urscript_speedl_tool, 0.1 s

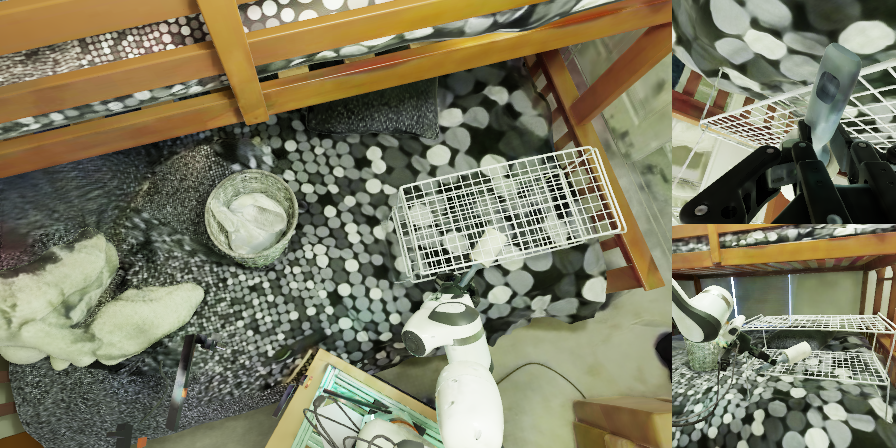R 376 1258 162, 58 63 51, -77 24 59, 22. Camera 1506, 0 97 25, 100 0 0

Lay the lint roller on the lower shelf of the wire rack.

speedl(in_tool([-0.030, 0.067, 0.091, -0.42, 0.08, -0.30]), a=5)
rq_move(255)
